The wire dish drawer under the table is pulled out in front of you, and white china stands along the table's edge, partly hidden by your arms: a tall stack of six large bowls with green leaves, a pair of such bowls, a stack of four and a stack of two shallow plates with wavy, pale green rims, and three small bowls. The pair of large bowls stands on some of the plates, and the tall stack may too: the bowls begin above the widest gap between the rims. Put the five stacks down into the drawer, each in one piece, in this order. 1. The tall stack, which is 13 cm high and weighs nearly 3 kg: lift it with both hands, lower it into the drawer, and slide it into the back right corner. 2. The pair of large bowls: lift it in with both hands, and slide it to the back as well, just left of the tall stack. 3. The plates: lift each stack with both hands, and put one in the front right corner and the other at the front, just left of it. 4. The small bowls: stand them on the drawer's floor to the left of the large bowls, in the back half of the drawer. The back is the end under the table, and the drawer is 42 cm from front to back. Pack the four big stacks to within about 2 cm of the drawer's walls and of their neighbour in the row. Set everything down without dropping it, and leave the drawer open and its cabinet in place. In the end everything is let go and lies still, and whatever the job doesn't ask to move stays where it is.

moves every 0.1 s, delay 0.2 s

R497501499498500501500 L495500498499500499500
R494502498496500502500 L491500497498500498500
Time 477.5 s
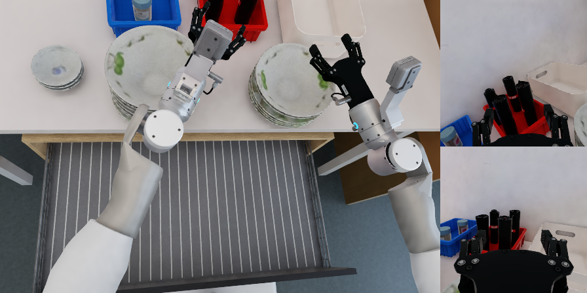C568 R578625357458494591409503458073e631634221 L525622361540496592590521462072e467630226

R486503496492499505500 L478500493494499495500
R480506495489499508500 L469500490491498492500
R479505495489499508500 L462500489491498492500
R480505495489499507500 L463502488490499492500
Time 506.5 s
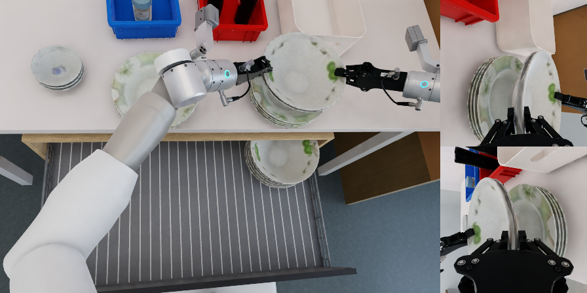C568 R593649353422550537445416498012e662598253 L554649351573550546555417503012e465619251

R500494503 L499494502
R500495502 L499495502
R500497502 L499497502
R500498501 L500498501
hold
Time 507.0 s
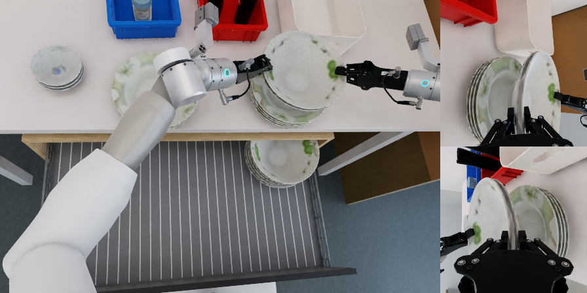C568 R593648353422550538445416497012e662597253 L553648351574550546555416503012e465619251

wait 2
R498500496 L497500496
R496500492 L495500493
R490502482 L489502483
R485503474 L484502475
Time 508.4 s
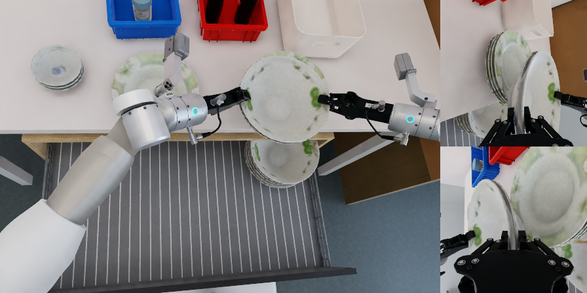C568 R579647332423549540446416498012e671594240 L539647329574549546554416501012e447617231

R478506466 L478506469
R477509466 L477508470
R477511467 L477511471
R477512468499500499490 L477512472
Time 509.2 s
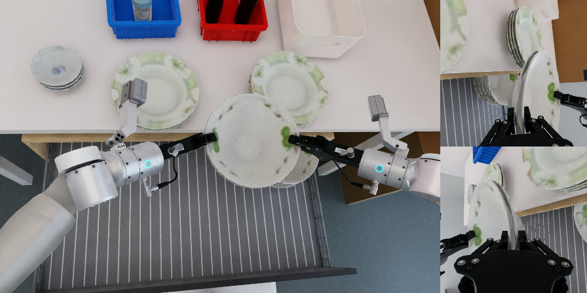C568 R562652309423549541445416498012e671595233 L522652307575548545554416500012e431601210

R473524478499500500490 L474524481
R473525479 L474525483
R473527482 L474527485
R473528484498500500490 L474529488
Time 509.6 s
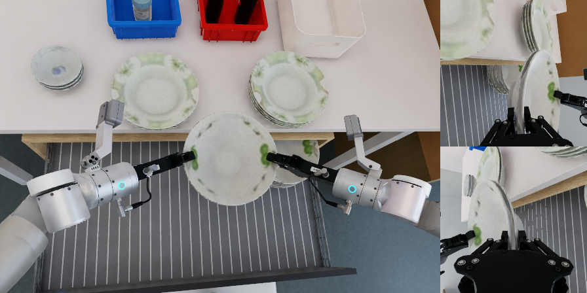C568 R552659301423549542445416498012e667604233 L512659300575549544554416500012e428595205

R474529485 L475530489499500501490
R475530487 L476531491
R475532490 L476532493
R476532491 L476532494
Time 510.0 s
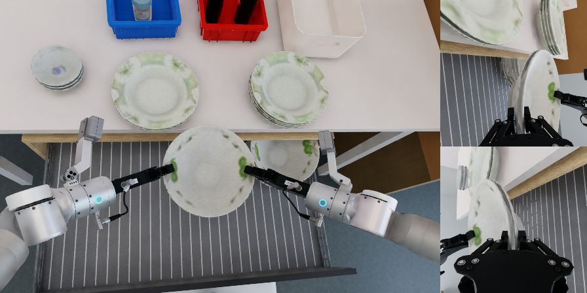C568 R542669297424549542445416499012e660613233 L502669295575549544555416499012e428593203

R476532492499501500490 L476533495499500500490
R476532493 L477533496
R476532493 L477533496
R476532493 L477532496
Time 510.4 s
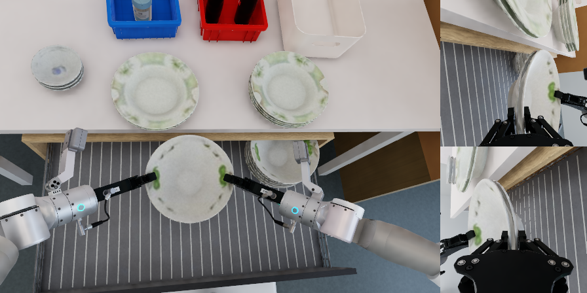C568 R533681295424549542446416499012e651621233 L492681294576549543555416499012e430597204

R476532493 L477533496
R477531493e471517495 L477532496
R478532494e470516495 L478533497
R479533494 L479534497499500500490
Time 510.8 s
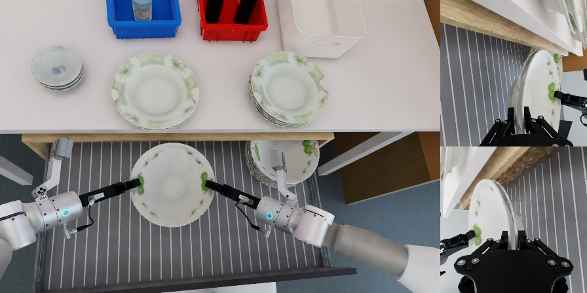C568 R523692294424549542446416500012e640628234 L483692293576549543555416499012e433604207

R481532494 L481532497
R485533496 L485534498
R488536498 L489537500
R494525498 L494526500
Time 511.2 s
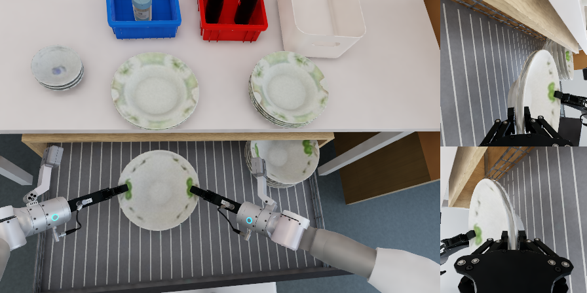C568 R516704292424549542446416500012e630633233 L476705292576549543554416499012e438611212

R497519498 L497519500
R497519498 L498519500
R498518497 L499519499
R499513497 L499513499
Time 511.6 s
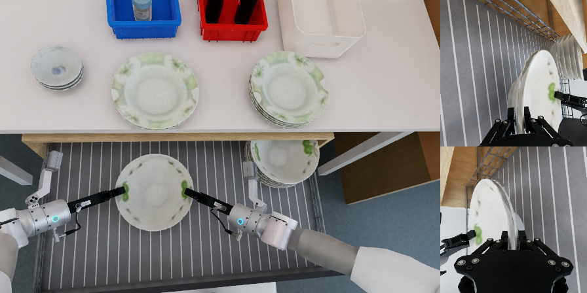C568 R514714293424549542446416500012e622635234 L474714292576549543554416499012e445617220

R499509497 L499508499
R498507497 L499507498
R499505497500500499517 L499505498
R499503497500500499517 L499503498
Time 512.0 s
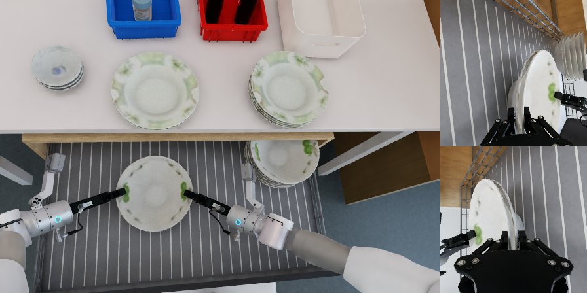C568 R514718293424549542446416500012e619635234 L473718292576549543554416499012e449620225

R499503495500499499514 L500503497499501501490
R498503494 L500504496498501501493
R498503494 L500504496498501501493
R498502495 L500503496499500500493
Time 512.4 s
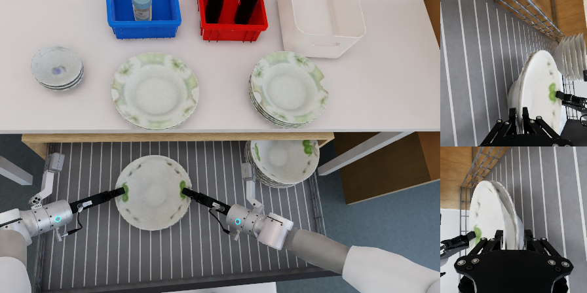C568 R514718294424549543446416500028e619635234 L473718293576549543554416499008e450621226

R498501496 L501503496
R503498495 L501503497
R508495493 L500504498
R516490492 L501503498
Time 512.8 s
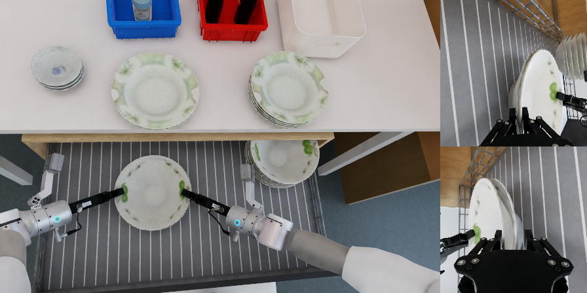C568 R514718293424549543446416500028e619635234 L473719293576549543555416500008e450621226

R521486491 L501502499
R519482497 L503502500
R514479503 L505502501499498501493
R509476508500500500500 L512501504499495500493e493499480
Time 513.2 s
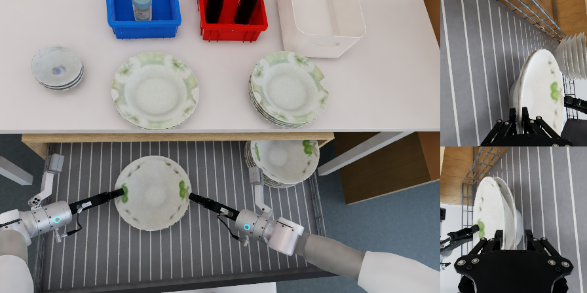C568 R519714289424550542445416500028e627634232 L473719292576549543554416500008e451621227

R509477509 L518500505500493499493
R509477510500500499500e514495497 L523500507500492499493
R509477511e513495497 L524500507500492500493
R509476510 L524499507500491500494
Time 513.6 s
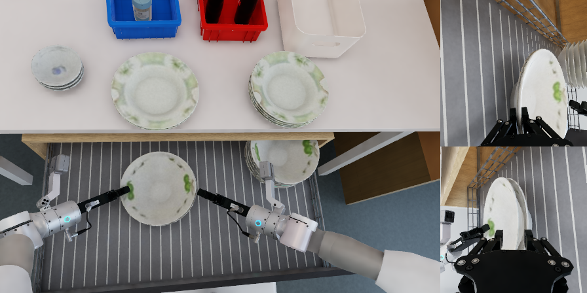C568 R524706292425551541444417500028e634631232 L477720295572550549555416504007e450621221

R509477509500499499500 L524499508501491499494
R509477509 L526499508501491499494
R509476511 L527499509500491499494
R510477511 L527499509500491499494
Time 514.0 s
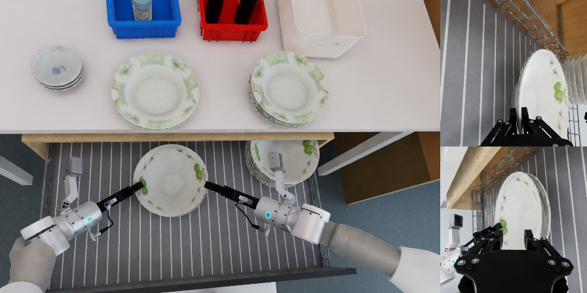C568 R527698295425552541443418501028e640629232 L486720298565550557555417511007e450622212

R509476511500500499500 L526499509500491499494
R509476511 L527499509500491498494
R508475511 L526499509501491499494
R510477510501499499500 L527499510501491499494
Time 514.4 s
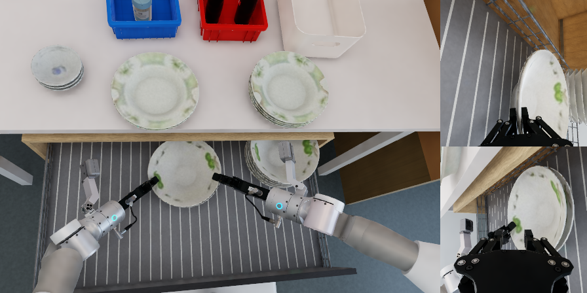C568 R531689298426553540442419501028e644626233 L495720302557550565553417518007e455625207

R509477510 L527499510500490499494
R509476511e508494500 L526499509500491499494
R509476511500500499500 L524498508500492499494
R510477510 L518499506500494499494
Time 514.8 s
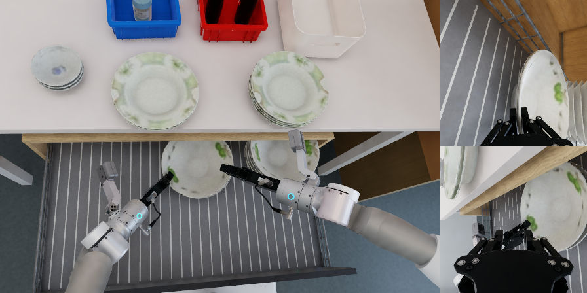C568 R534681301426554539441419500028e648623234 L505720306548550572550417524007e461629204

R509476510 L512499505500496499494
R508480509 L506499503500498499522
R506484507501499499500 L503499502501499499522
R503491504 L498498498500500500518
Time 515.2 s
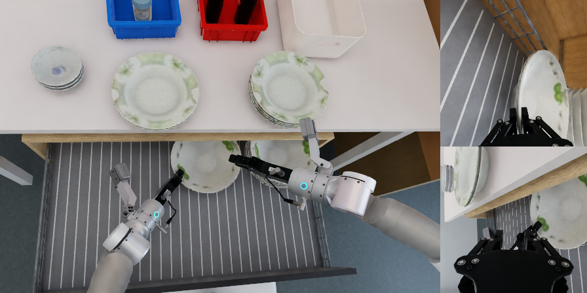C568 R538673305426555539440420501028e651621235 L511720308543550575547417528008e466631203

R501495503 L494498494
L492496491
L493496490
L493497491
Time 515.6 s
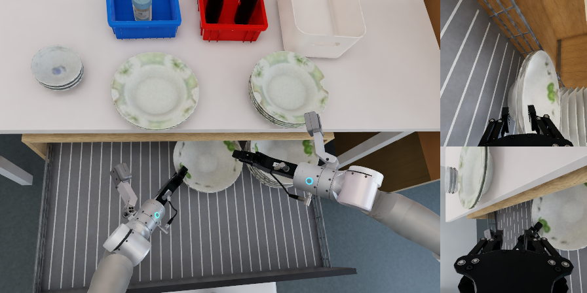C568 R539670306427556539440420500028e652620236 L511718307544549576547416527027e466630201

L493498493
L493498494
L494498494
L494498494
